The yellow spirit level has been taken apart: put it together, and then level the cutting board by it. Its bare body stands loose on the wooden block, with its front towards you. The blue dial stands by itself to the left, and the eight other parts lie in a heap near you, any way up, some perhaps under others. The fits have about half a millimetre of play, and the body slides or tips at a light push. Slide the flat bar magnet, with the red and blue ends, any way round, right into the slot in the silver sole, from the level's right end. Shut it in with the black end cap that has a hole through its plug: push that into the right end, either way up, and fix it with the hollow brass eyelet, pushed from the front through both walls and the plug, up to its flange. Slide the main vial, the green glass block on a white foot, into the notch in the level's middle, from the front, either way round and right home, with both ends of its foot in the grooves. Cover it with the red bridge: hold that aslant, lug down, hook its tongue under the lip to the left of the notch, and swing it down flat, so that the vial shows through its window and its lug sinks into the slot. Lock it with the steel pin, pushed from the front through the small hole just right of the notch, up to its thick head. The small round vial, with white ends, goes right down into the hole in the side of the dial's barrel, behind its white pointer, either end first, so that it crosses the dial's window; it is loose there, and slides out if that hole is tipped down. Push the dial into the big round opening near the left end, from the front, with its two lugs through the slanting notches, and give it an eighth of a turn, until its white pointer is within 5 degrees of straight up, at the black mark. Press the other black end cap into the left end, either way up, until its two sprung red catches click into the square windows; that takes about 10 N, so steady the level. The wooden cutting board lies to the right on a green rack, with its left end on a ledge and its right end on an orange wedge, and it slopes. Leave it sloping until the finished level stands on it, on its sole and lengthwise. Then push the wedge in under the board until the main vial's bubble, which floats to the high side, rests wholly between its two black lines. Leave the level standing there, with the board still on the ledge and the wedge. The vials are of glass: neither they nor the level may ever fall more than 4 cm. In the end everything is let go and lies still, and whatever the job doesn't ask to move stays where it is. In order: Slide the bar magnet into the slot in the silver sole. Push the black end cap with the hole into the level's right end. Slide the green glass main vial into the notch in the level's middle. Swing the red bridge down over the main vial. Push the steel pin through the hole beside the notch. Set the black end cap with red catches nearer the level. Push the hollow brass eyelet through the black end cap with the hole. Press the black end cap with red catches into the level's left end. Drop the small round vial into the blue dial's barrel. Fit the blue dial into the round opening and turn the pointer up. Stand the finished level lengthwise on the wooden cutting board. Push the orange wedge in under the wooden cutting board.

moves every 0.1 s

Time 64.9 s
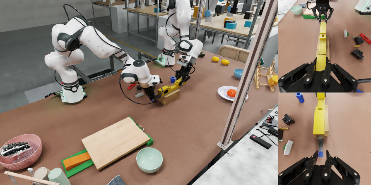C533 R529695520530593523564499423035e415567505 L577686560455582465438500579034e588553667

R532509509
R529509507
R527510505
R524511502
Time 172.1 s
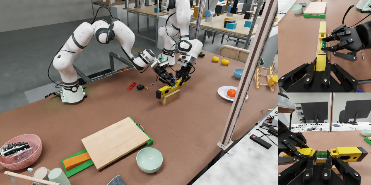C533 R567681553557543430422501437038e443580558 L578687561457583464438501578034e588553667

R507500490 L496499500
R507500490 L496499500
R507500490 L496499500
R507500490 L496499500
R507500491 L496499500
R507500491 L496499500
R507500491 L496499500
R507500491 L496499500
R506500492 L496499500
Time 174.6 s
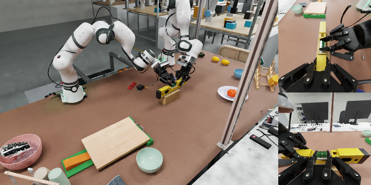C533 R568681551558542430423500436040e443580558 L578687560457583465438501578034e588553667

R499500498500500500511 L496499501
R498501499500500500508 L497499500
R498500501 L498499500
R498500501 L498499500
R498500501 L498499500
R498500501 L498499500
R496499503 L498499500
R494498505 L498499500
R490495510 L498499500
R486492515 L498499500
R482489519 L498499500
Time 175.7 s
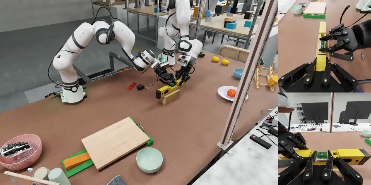C533 R568681551557542430423500437046e443580558 L577687561456583465438501579034e588553667

R480487521 L498499500
R479486523
R479485525
R479484526 L502499499
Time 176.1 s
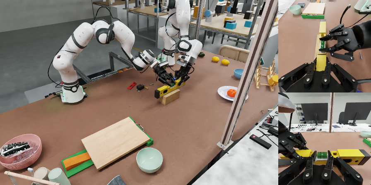C533 R566681551557541429422498437046e443580558 L576687561455583466439500579034e588553667

R479483528 L504499498
R479482529 L506499498
R479481531503499499500 L507499498
R480480531503498499500 L509499497
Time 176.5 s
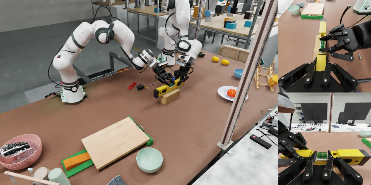C533 R565681552556542428422498438046e442579558 L574687562454582466440499580034e587553667

R482480530503498498500 L511499497499498498490
R483481529502498498500 L512499496498498497490
R484481529502498498500 L513499496498498497490
R485481529502498498500 L514499495498497497490
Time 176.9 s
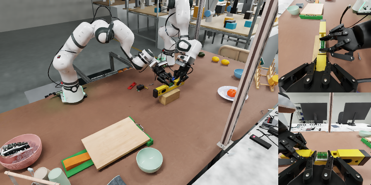C533 R564681552556542428421498438046e442579558 L574687562454582467440499580034e587553667

R485481528502498498500 L514499495498497497490
R486481528502498498500 L514499495498497497490
R486481528502498498500 L514499495498497497490
R486481528502498498500 L514499495498497497490
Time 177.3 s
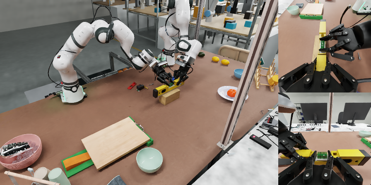C533 R564681552556542428421498438046e442579558 L573687562454582467440499580034e587553667

R486481528502498498500 L514499495498497497490
R486481528503498498500 L515499495498497497490
R486481528503498498500 L515499495498497497490
R486481528503498498500 L515499495498497497490
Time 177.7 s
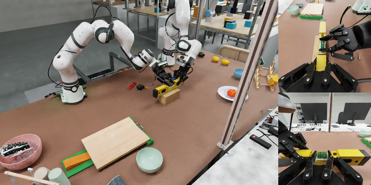C533 R564681552556542428421498438046e442579558 L573687562454582467440499580034e587553667

R486481528503498498500 L515499495498497497490
R486481528503498498500 L515499495498497497490
R500500500500500500500 L515499495498497497490
L515499495498497497490
L515499495498497497490
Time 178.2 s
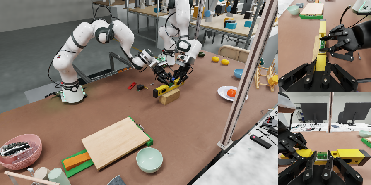C533 R564681552556542428421498438046e442579558 L574687562454582467440499580034e587553667

L514499495498498497490
R497499502 L512499496499498498490
R496499502 L510499496
R495499502 L509499497
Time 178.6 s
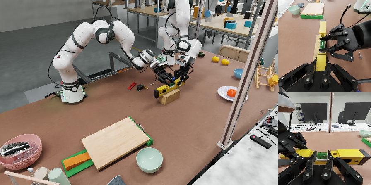C533 R565681552556542428421498438046e443579558 L575687561455583466440500580034e587553667

R495499502 L509499497
R495499502 L509499497
R495499502 L509499497
R495499502 L509499497
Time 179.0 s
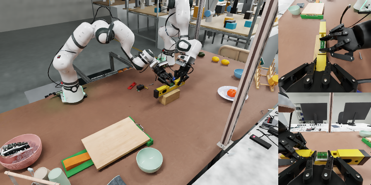C533 R565681552556542428421498438046e443579558 L575687561455583466440500580034e587553667

R495499502 L509499497
R495499502 L509499497
R495499502 L509499497
R495499502 L509499497
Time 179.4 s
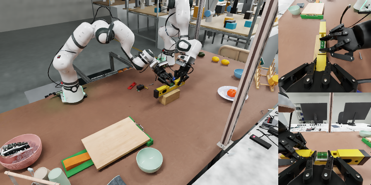C533 R565681552556542428421498438046e443579558 L575687561455583466440500580034e587553667

R495499502 L509499497
R495499502 L509499497
R495499502 L509499497
R495499503 L509499497
R495499502 L509499497
R495499502 L509499497
R495499502 L509499497
R495499503500500501496 L509499497
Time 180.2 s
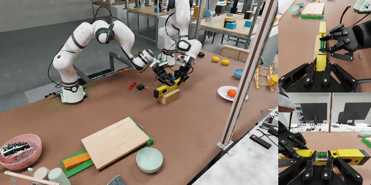C533 R565681552556542428421498438046e443579558 L575687561455583466440500580034e587553667

R496499503 L509499497
R497499503 L509499497
R497499502 L506500499
R498499499 L499502503
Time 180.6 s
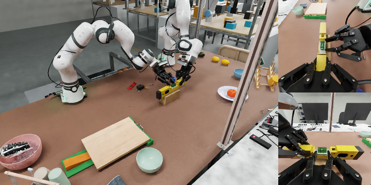C533 R565681554556542429423497437042e443579559 L579686559458583463438503578034e588553667

R499499496 L494504506
R500500500500500500500 L493504506
L493504506
L493504506
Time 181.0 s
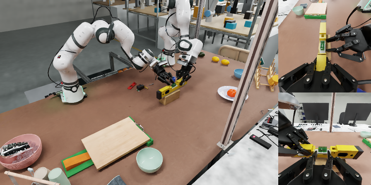C533 R565681555557542429423496436042e442579559 L579686559458583463438503578034e588553667

R500500498 L493504506
R500500496 L494504505
R500500496 L496503504
R500500496 L497503503
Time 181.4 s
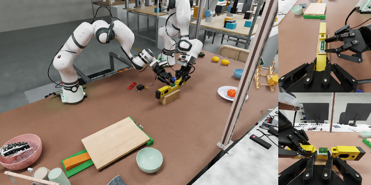C533 R565681555557542429423496436042e442579559 L577686560456583464438501579034e588553667

R500500496 L498502502
R500500497 L499502502
L499502502
L499501501
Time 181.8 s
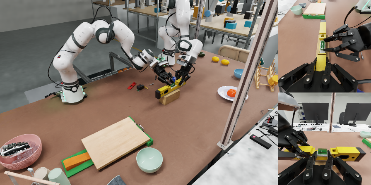C533 R565681554556542429423496437042e443579559 L577686560456583465438501579034e588553667

hold
hold
hold
hold
hold
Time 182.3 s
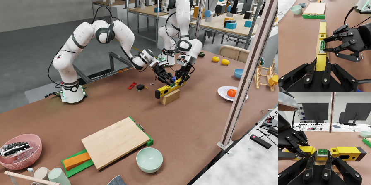C533 R565681554557542429423497437042e443579559 L577686561456583465438501579034e588553667

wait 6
R498498502
R495497505
R488494513
R481492519500499501500
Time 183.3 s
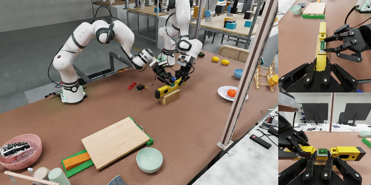C533 R565681555556542429422497437042e442579559 L577687561456583465439501579034e588553667

R470494526501497502500
R461495528502496503500
R463495520502497502500
R459497518502497503500
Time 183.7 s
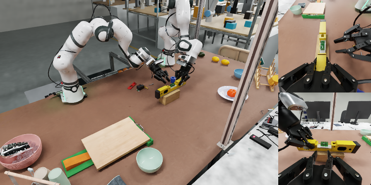C533 R558682565559544432425497434042e440576560 L577687561456583465439501579034e588553667

R456499517502497503500
R457501516502497504500
R454503519503496504500
R453504520504496505500
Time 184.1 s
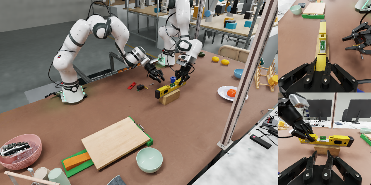C533 R549684570560546435428497431042e437572561 L577687561456583465439501579034e588553667

R456503519504496504500
R455503519504496505500
R453503520504496505500
R456503518504497505500
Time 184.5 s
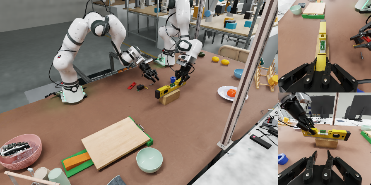C533 R537687579562551440432496426042e433568562 L577687561456583465439501579034e588553667

R455503519504497505500
R454503520504497505500
R457502518504497504500
R455503518504497504500
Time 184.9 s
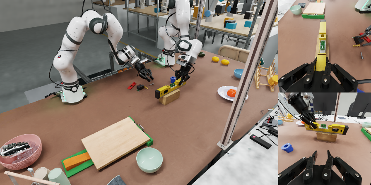C533 R527690586563555445436496423042e430565563 L577687561456583465439501579034e588553667

R454503519505497505500
R457502517504497505500
R456501517504497505500
R455502518504497504500
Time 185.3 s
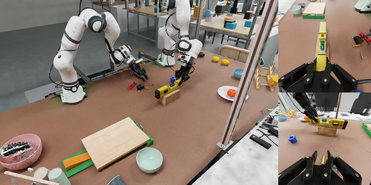C533 R516693593564559450440497420042e427562564 L577687561456583465439501579034e588553667

R457501517504497504500
R456502518504497504500
R455502519504497504500
R458501516504497504500
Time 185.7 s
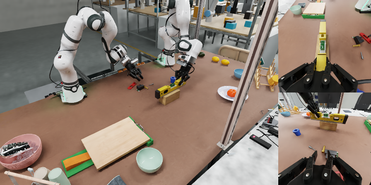C533 R505696601564563456445498417042e424560566 L577687561456583465439501579034e588553667

R457501517503497504500
R457501517503497504500
R460500516503497504500
R463499515503498504500
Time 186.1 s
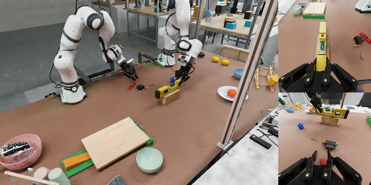C533 R496698607564566460449498414042e422559567 L577687561456583465439501579034e588553667

R467498512503499504500
R472497509503499503500
R476496506503499502500
R479496504
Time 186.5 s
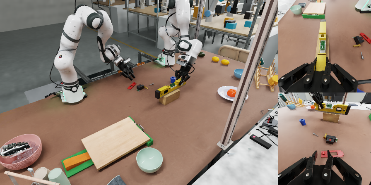C533 R488700612563569464452499413042e421559568 L577687561457583465439501579034e588553667

R483495502
R485494502501500501500
R486494502
R485494501501500502500
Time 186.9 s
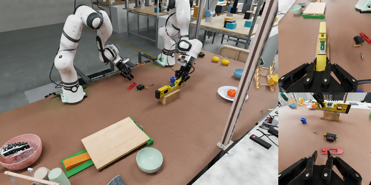C533 R486701614563569466453499412042e420558569 L577687561457583465439501579034e588553667

R485494501
R486494501
R488493499
R490493498
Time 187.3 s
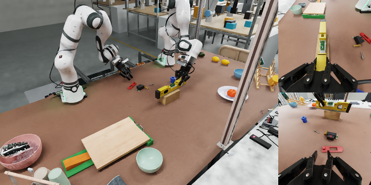C533 R484701615563570466454499411042e420558569 L577687561457583465439501579034e588553667

R492493497
R492493496
R493492496
R493492496
R494492497
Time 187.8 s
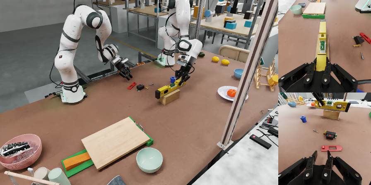C533 R483701615562571466453499412042e420558569 L577687561457583465439501579034e588553667

R497493497
R499496497
R501499498
R501502499
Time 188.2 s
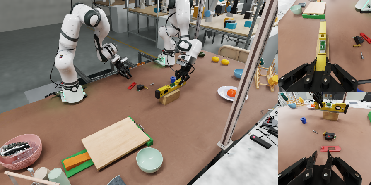C533 R482699614563570466452500412042e416556569 L577687561457583465439501579034e588553667

R501504500
R500504501
R500504502
R500504502
R500504502
R500504502
R500504501
R500503501
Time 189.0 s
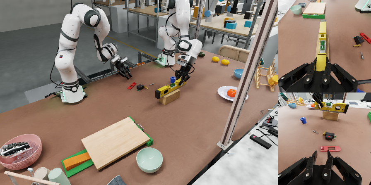C533 R482699614562570466452500412042e416556569 L577687561457583465439501579034e588553667

R501503501
R501502501
R502501502
R503500502
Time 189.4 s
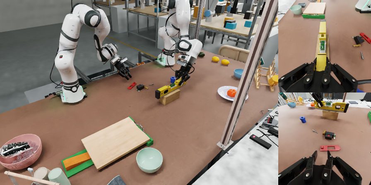C533 R481700614562571466452499412042e417556570 L577687561457583465439501579034e588553667

R503499502
R502499501
hold
hold
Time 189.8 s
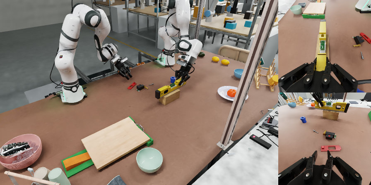C533 R482700614562571466452500412042e417556570 L577687561457583465439501579034e588553667

hold
hold
R504502497500500500487
R507503496500500500487
R514507492500500500487
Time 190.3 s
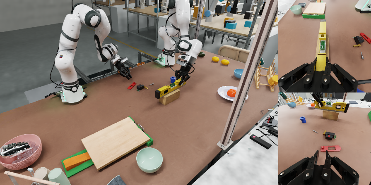C533 R482700614562571466452499412030e417557569 L577687561457583465439501579034e588553667

R520511489
R518510492
R518513493
R516513495
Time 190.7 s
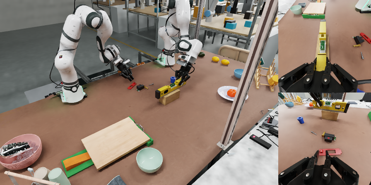C533 R487702610561570464451498413029e420558569 L577686561457583465438501579034e588553667

R515512497
R513511498
R511510499502498500500
R510509500503498500500
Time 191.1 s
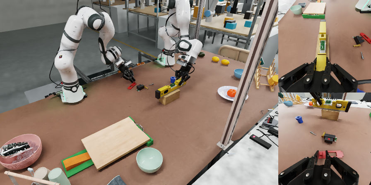C533 R490705608561570464451498413029e423560568 L577686561457583465438501579034e588553667

R509508500503498500500
R508508500503498500500
R508508500502498499500
R506507501
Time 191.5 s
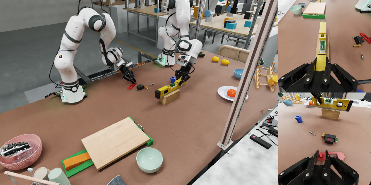C533 R492707607561571464451498413029e425562568 L577686561457583465438501579034e588553667

R505506502
R504504502503499499500
R504503502503499499500
R503501502503499499500
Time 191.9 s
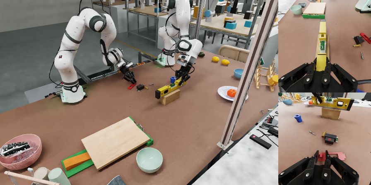C533 R492708607561571464451497413029e426563568 L577686561457583465438501579034e588553667

R503501502503499499500
R502501502503499499500
R502501502503499499500
R502501502
R500501501
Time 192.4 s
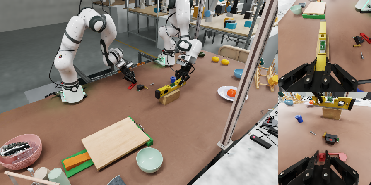C533 R493708608562571466452499412029e426563568 L577686561457583465438501579034e588553667

hold
hold
hold
hold
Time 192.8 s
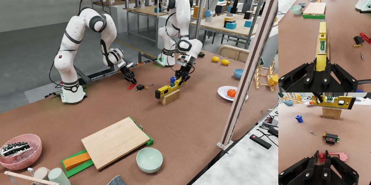C533 R493708608562571466452500412029e426563567 L577686560457583465438501579034e588553667

hold
hold
R499500499499500500470
R499499499499500500470
R500499500499500500471
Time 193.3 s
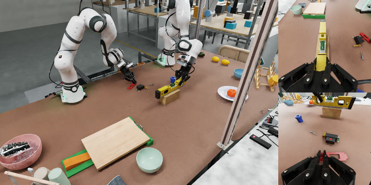C533 R493708608562571466452500412014e426563567 L577686560457583465438501579034e588553667

R500499500499500500486
R500499500499500500486
R500499500499500500486
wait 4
R500497500
R500496499
R500488499
R500480499
R500470499
R500460499
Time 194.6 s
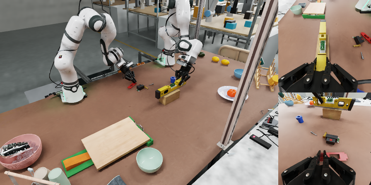C533 R493706609562571466452499412014e425561567 L577686560456583465438501579034e588553667

R499460497
R498464495
R496475493
R495485493
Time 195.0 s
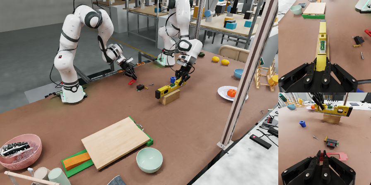C533 R494697609563570465452500412014e420557567 L577686560456583465438501579034e588553667

R495491494
R495494496
R496495497
R496494497
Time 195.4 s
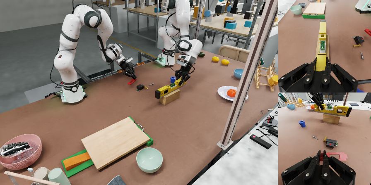C533 R494697609562570465452499412014e419556566 L577686560456583465438501579034e588553667

R498494497
R499494497
R499495498
R499498499
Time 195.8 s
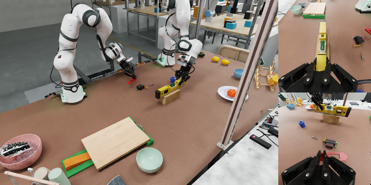C533 R493696608562571466452499412014e417555565 L577686560456583465438501579034e588553667

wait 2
R500502501
R501502501
R501502501
R501502501
R501502501
R501502501
R501502501
R501501499501502502490
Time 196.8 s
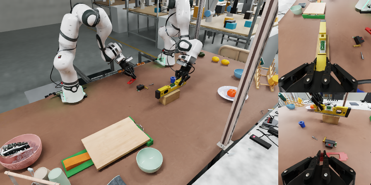C533 R493695607561571466452499412014e417555565 L577686560456583465438501579034e588553667

R501501496502504504490
R503499489504508509490
R506497483506511513490
R509493478508513516490
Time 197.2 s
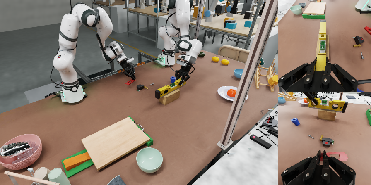C533 R492697604550579464444497417014e417554563 L577686560456583465438501579034e588553667

R511490476508515516490
R510489475508515517490
R508490476508515517490
R506492478509515516490
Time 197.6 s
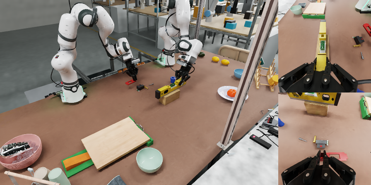C533 R494695596527589464431492428014e416553557 L577686560456583465438501579034e588553667

R506494478511516515490
R506496477513516514490
R506497476514516513490
R506498476515516513490
